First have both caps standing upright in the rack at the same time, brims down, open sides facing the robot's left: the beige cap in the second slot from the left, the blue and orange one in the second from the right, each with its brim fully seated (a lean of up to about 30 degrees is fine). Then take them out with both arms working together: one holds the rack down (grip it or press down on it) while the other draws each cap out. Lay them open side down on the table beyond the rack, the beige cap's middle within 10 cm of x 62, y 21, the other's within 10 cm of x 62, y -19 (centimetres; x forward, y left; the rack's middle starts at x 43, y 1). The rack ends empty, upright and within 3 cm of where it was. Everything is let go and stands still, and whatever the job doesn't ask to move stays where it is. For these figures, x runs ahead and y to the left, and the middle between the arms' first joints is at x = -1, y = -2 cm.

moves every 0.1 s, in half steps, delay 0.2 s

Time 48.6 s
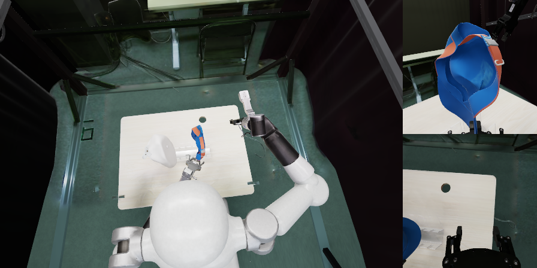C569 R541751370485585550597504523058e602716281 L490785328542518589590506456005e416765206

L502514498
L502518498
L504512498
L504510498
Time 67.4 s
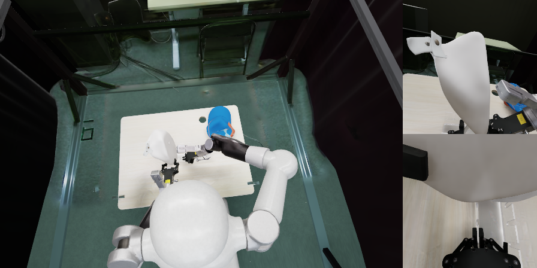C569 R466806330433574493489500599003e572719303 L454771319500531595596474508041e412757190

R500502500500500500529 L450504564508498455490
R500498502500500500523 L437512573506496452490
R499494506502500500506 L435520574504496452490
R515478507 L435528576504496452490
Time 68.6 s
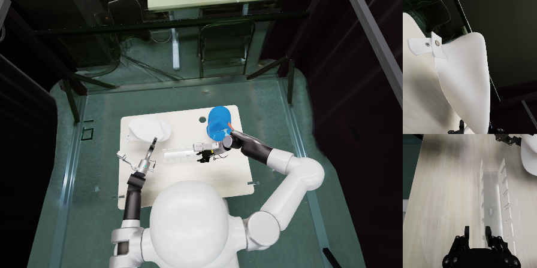C569 R492789329434575493488500599030e593708292 L423794357524518595533406509041e413766217

R508492503 L489546513499498494490
R500496502 L502528504
R500496502 L504508502
hold
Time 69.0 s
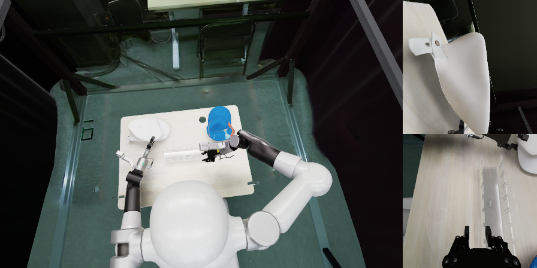C569 R496788328434575493489500599030e597707289 L420803361524518595525404511041e414767224

R500496502
hold
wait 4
L500500500500500500529
L500500500500500500529
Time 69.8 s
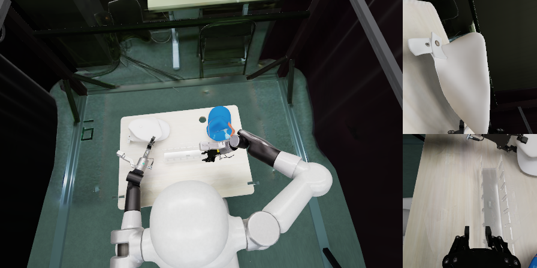C569 R496787329434575493489500599030e597707289 L420803361524518595525404511041e414767224

L500500500500500500525
L500502500500500500508
hold
hold
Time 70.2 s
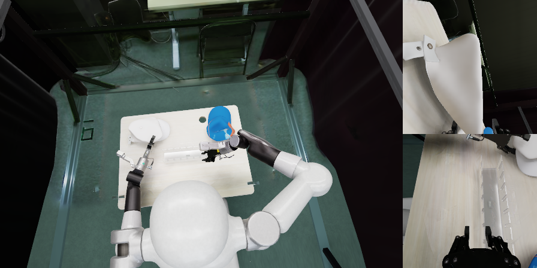C569 R496787329434575493489500599030e597707289 L420803361524518595525404511068e414767224

hold
L494496479
L490492461
L481490442
L478484434
L480464436
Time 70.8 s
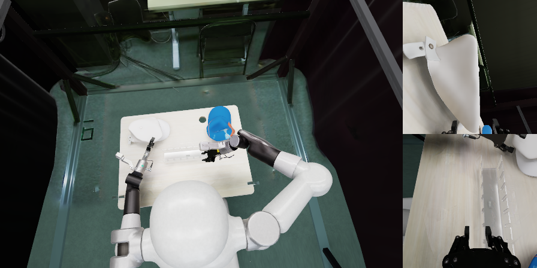C569 R496787329434575493489500599030e597707289 L419801355525517595525404511068e413766218

L481446442
L486450457
L489464467
L494484481
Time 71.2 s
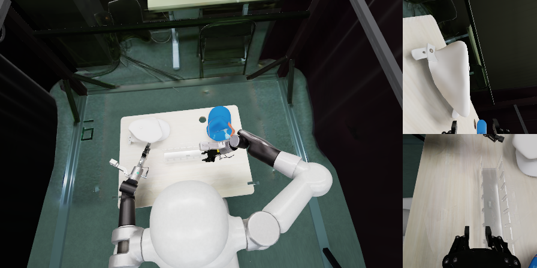C569 R496787329434575493489500599030e597707289 L416792344525517595525404511068e412764207

L497496494
hold
hold
hold
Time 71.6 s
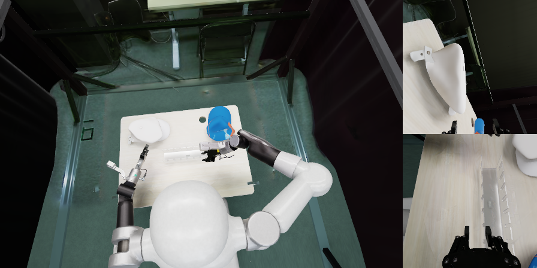C569 R496787329434575493489500599030e597707289 L415790342525517595525404511068e411763204

hold
hold
hold
hold
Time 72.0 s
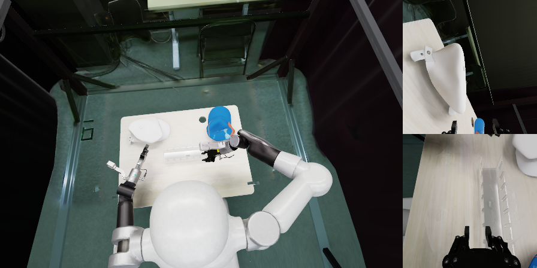C569 R496787329434575493489500599030e597707289 L415790342525518595525404511068e411763204

hold
hold
hold
hold
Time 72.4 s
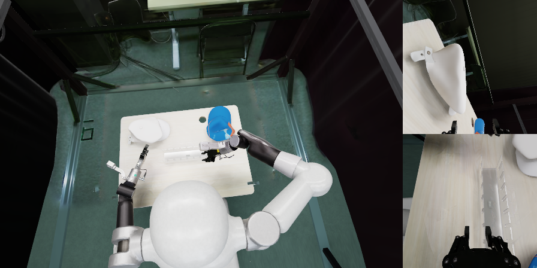C569 R496787329434575493489500599030e597707289 L415790342525518595525404511068e411763204

hold
hold
hold
hold
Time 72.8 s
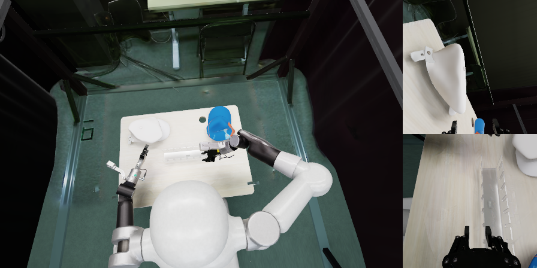C569 R496787329434575493489500599030e597707289 L415790342525518595525404511068e411763204

done
